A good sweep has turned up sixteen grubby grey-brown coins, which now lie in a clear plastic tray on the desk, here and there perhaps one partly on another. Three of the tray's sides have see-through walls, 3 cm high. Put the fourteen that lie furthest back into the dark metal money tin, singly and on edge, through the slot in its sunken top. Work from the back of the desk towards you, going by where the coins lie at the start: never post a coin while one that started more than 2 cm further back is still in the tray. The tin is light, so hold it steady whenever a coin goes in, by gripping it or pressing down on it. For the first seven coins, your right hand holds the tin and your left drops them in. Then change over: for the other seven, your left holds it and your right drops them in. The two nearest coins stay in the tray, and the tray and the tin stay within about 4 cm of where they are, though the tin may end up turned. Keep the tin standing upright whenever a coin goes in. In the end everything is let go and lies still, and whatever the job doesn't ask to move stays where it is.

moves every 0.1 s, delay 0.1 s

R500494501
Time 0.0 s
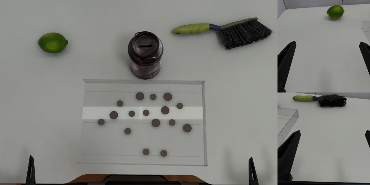C575 R582690261491506599599493509097 L422688259499505600600507501097

R499487502
R499476505
R500468507
R499459514
R498453519499499500500
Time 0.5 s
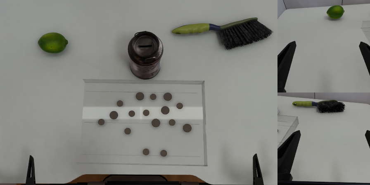C575 R582681264492506600599493508097 L422688259499505600600507501097

R499453529496499501500
R499454536495500501500
R493466538494498501500
R493476535495499502500
R488481533494496502500
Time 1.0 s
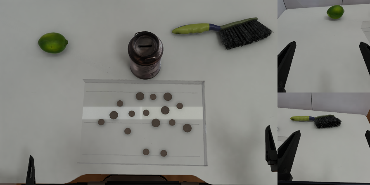C575 R581660280493513599599494508097 L422688259499505600600507501097

R494488521496499501500
R487492520496500502500
R478493523496499503500
R473493522496495502500
R472497518496498501500
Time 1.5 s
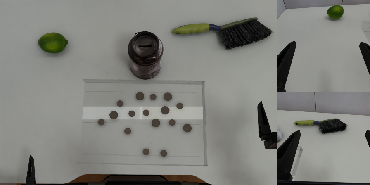C575 R576656290493519598600497508097 L422688259499505600600507501097

R468496515496501502500
R469498510497498501500
R468502509497499500500
R467502510497503501500
R464502510497501501500
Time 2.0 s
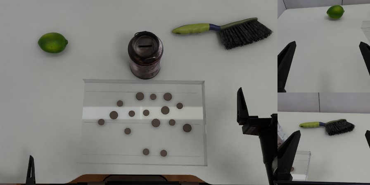C575 R563655296499523597600500502097 L422688259499505600600507501097

R463506510497502500500
R463506511497505500500
R459507512497505499500
R471506508498502498500
R472507507499502499500
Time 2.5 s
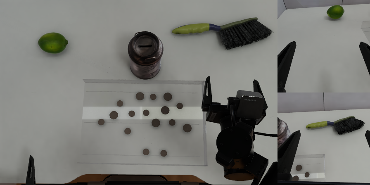C575 R547658301507527596600498494097 L422688259499505600600507501097

R470506508499505500500
R460509511498504499500
R471508507
R473507507500502499500
R470506508500504501500
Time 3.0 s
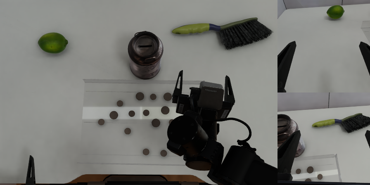C575 R536661304514528595599497486097 L422688259499505600600507501097

R461510511499503500500
R473509507
R474507507499502500500
R471506509500504501500
R467508510500503500500
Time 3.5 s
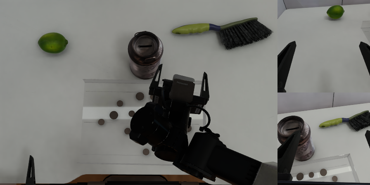C575 R522663309521528594598499479097 L422688259499505600600507501097

R466512510500503499500
R465510511502504500500
R473507508502502500500
R476510507502502499500
R479507507502503500500
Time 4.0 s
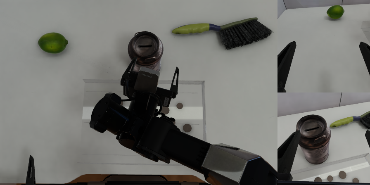C575 R509668314527526593596498473097 L422688259499505600600507501097

R478506507503503501500
R485506504
R489506503
R491504504501501501500
R491503504
